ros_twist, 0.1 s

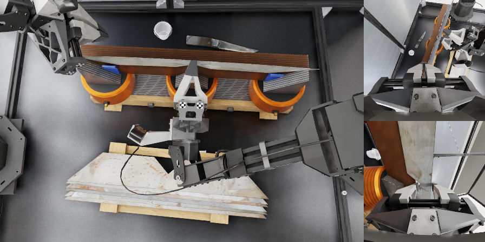R 138 -38 216, 96 -6 27, -27 2 96, 43. L 182 127 275, 24 -61 -75, -96 -28 -8, 0. Camera -129 -23 805, 26 1 -97, -1 -100 -1

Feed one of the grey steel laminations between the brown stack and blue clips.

right_twist: {linear: {x: 0.003, y: 0.002, z: -0.021}, angular: {x: 0.01, y: 0.03, z: 0.02}}
right_gripper: {position: 0.030}
left_twist: {linear: {x: 0.000, y: 0.000, z: 0.000}, angular: {x: 0.00, y: 0.00, z: 0.00}}
left_gripper: {position: 0.000}
